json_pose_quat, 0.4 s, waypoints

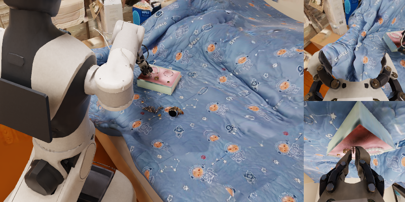R 567 -115 79, 27 -34 -90, 78 63 0, 6. L 456 230 216, 95 -17 -25, -17 -99 3, 126. Camera -601 -613 1041, 68 28 -67, 38 -93 0
{"right": {"position": [0.567, -0.115, 0.079], "rotation": [0.198, 0.421, 0.880, -0.096], "gripper": 0.006}, "left": {"position": [0.456, 0.230, 0.216], "rotation": [0.063, 0.788, -0.057, 0.610], "gripper": 0.126}}

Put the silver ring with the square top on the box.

{"right": {"position": [0.567, -0.116, 0.075], "rotation": [0.199, 0.422, 0.880, -0.096], "gripper": 0.021}}
